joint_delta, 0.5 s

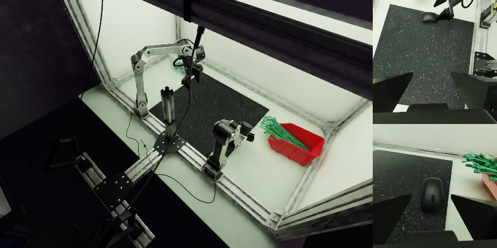R joints -3 84 12 37 -17 -11, 316 -259 48, 78 25 -57, 29 -96 -2, 88. L joints -30 95 92 -75 13 47, 275 86 215, 5 -30 -95, -98 -19 1, 87. Camera -370 -446 958, 44 40 -80, 68 -73 1

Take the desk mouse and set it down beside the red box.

R489353528364488496501 L500500500500500500501
